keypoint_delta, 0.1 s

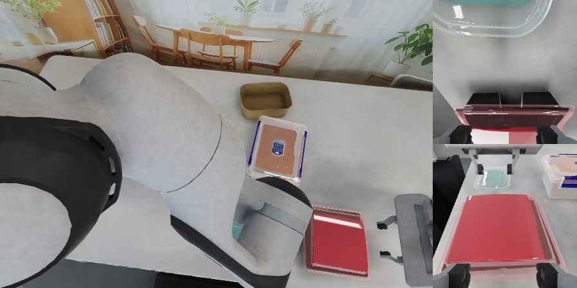R 402 672 125, -67 74 11, 19 1 98, 55. L 194 681 145, 65 75 -13, 18 1 98, 53. Camera 768, 1 87 49, 100 -1 0

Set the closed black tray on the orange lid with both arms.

R512510494503501498499499499 L508505507504497506503498497
